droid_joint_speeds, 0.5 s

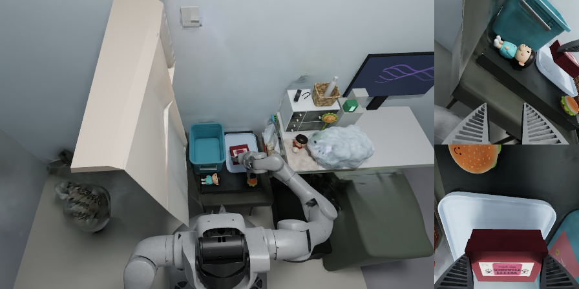R joints -30 -48 -30 -118 -74 52 66, 550 -159 83, 56 10 -82, -14 99 3, 105. L joints 102 16 46 -128 -28 -11 41, 263 -11 42, 81 -12 -58, 29 -78 56, 49. Camera -128 21 1352, 52 -3 -86, -5 -100 1

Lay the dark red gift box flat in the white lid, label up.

[0.36, 0.29, -0.23, 0.55, -0.18, -0.01, -0.02, 0.21, 0.00, 0.00, 0.00, 0.00, 0.00, 0.00, 0.00, 0.58]
